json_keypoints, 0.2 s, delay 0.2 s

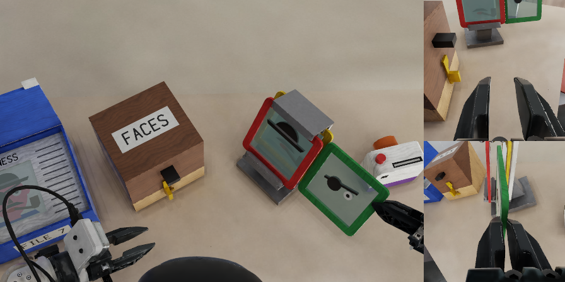R 281 -239 125, 53 79 -30, 66 -61 -43, 5. L 211 107 108, 52 -81 -27, -84 -54 0, 21. Camera -3 -3 859, 45 3 -89, 7 -100 1
{"right": {"points": [216.9, -334.0, 161.6, 272.8, -231.7, 130.4, 289.3, -247.0, 119.8]}, "left": {"points": [148.5, 204.4, 141.3, 193.1, 96.0, 108.5, 228.0, 118.2, 108.5]}}

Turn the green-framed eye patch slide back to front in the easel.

{"right": {"points": [224.8, -325.7, 163.0, 282.8, -225.1, 131.3, 296.1, -237.4, 122.9]}, "left": {"points": [148.6, 204.5, 141.1, 192.7, 95.8, 108.4, 228.4, 118.5, 108.5]}}
